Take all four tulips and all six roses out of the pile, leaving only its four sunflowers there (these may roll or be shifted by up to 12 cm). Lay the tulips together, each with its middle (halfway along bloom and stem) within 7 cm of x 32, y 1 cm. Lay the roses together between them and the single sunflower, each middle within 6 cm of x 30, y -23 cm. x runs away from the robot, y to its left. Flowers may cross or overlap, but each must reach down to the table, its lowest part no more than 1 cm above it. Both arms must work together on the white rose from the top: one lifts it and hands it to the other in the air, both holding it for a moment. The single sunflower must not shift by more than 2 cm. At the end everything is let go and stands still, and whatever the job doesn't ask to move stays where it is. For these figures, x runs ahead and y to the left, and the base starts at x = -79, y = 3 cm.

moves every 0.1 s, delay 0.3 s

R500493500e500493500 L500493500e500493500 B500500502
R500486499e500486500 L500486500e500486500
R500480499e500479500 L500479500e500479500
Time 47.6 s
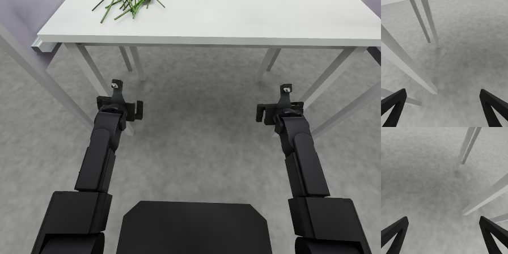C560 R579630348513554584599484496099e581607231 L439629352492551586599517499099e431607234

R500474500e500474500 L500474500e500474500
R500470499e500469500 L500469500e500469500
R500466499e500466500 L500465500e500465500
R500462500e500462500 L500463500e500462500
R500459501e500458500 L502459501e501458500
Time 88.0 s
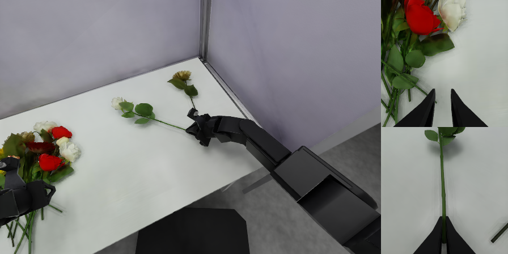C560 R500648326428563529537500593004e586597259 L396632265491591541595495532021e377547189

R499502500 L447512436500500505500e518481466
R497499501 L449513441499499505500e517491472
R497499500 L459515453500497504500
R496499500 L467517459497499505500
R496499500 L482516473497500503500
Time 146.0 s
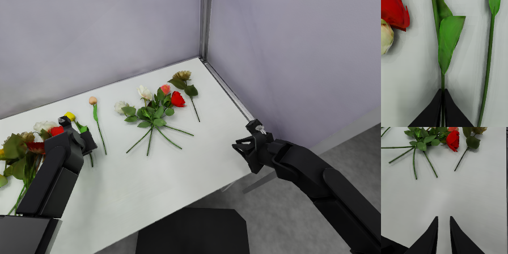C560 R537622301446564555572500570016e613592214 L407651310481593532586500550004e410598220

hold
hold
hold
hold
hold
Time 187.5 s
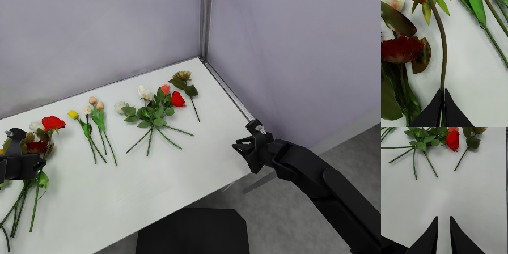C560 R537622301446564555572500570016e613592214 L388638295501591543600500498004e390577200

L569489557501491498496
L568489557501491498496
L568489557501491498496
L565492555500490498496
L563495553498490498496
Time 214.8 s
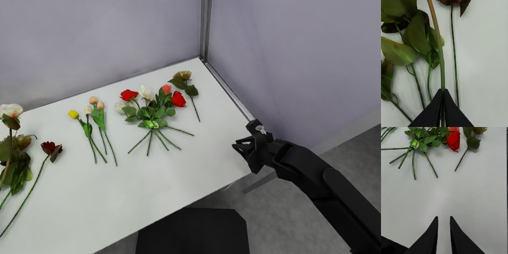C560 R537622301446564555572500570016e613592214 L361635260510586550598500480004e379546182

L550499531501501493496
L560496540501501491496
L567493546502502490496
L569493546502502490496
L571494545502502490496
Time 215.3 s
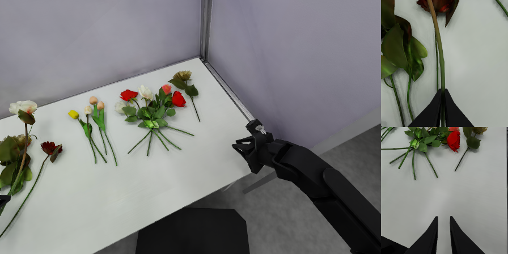C560 R537622301446564555572500570016e613592214 L377635269516587546598491483004e380551184

L570493545502502490496
L570492546502502490496
L569492546502501490496
L570491546502501489496
L570491545502502489496
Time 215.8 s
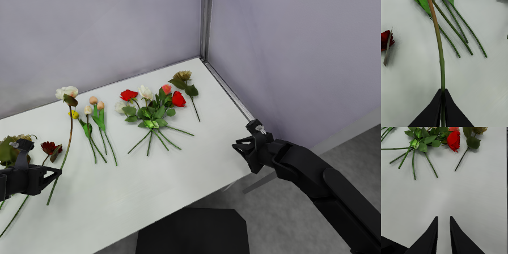C560 R537622301446564555572500570016e613592214 L408634287529585544596476484004e385567194

L568491545502501490496
L567492545501501491496
L567492544501501491496
L565492545501501491496
L557498540500501492496
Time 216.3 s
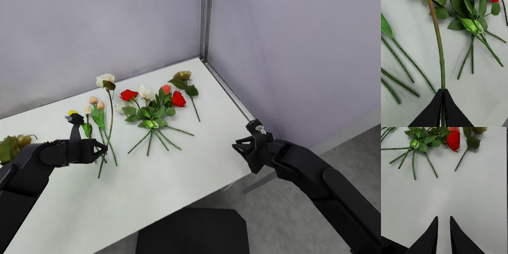C560 R537622301446564555572500570016e613592214 L441632305543580542590460486004e397587211

L549504536498500494496
L536513527495500497496e532516533
L530515522495500498496
L518518515495500498496
L510520510496501500496
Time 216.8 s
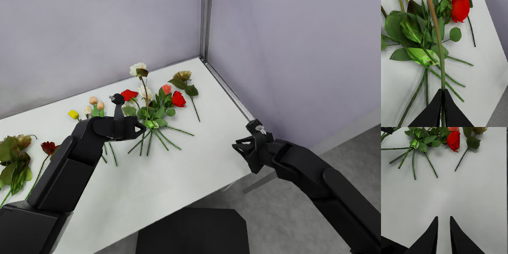C560 R537622301446564555572500570016e613592214 L468631321553575540584448486004e412599228

L503518508497500501496
L505512507
L505505506
L505502506
L505500506
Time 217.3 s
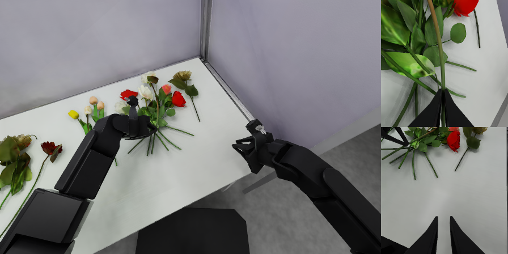C560 R537622301446564555572500570016e613592214 L472640323554577535584446490004e418602233

L505499506
L504498506
L504498506
L503498505
L501498503
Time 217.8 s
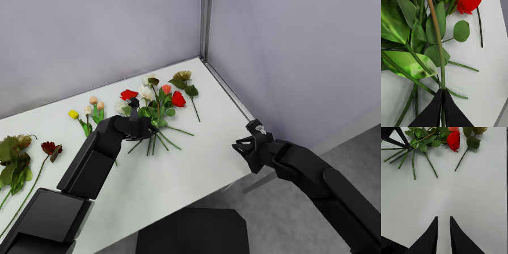C560 R537622301446564555572500570016e613592214 L473641324554577535584446490004e419602234

hold
hold
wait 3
L500500500500500500514
L500500500500500500510
L500500500500500500508
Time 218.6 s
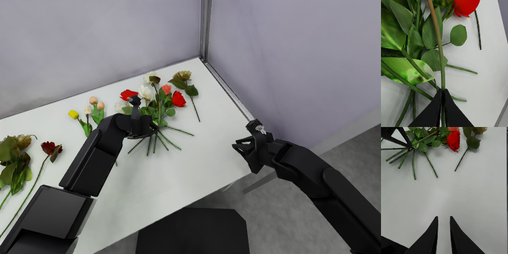C560 R537622301446564555572500570016e613592214 L473641325554577535584446490004e419602235

hold
hold
hold
L500497499
L501494499
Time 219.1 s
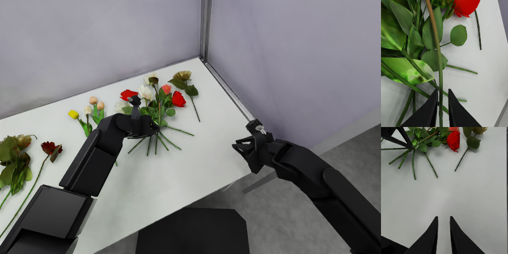C560 R537622301446564555572500570016e613592214 L473641325554577535584446490013e419602235

L501488499
L501483499
L497475492501499503500
L490472486502498505500
L484473471503497508500
L472483456500495513500
L464487441499495516500
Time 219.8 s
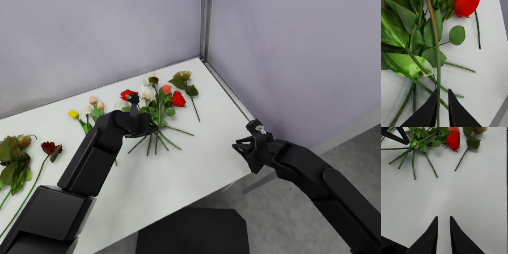C560 R537622301446564555572500570016e613592214 L473633324551578536585449492013e418602232

L460485438501494519500
L461485433500494519500
L464486433499494519500
L471487444499496515500
L479490452499498511500e478475466
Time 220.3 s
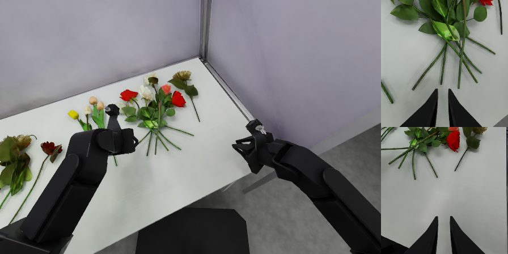C560 R537622301446564555572500570016e613592214 L454628300518589541598479505013e410598215

L482492467500498509500e482479478
L489495476499500506500
L495496487499500503500
L498498492
L498498494
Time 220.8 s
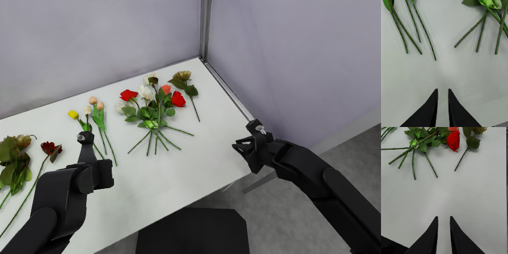C560 R537622301446564555572500570016e613592214 L442625281496591542599499513013e402590199

L498498495
L498498495
L498498495
L498499495
L499500497
hold
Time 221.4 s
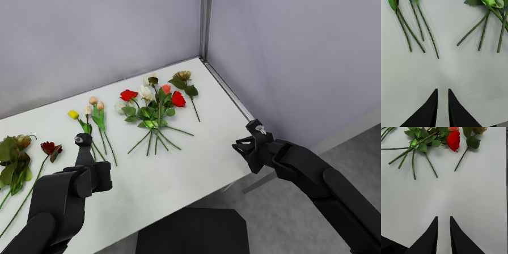C560 R537622301446564555572500570016e613592214 L442624280495591542599499512013e402589198

hold
hold
hold
hold
hold
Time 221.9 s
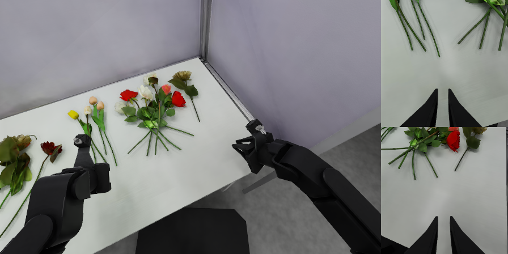C560 R537622301446564555572500570016e613592214 L441624280495591542599500512014e401588198

hold
hold
hold
hold
hold
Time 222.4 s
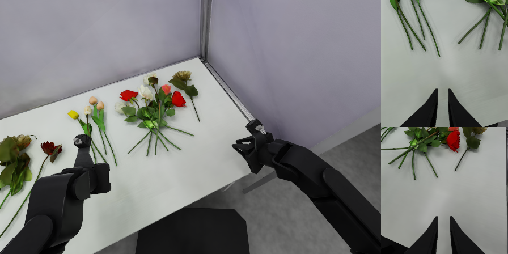C560 R537622301446564555572500570016e613592214 L441624280495591542599500512014e401588198

hold
hold
hold
hold
hold
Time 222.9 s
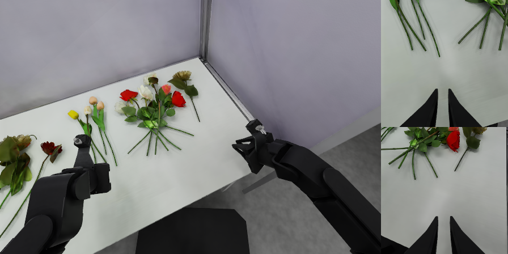C560 R537622301446564555572500570016e613592214 L441624280495591542599500512014e401588198

done
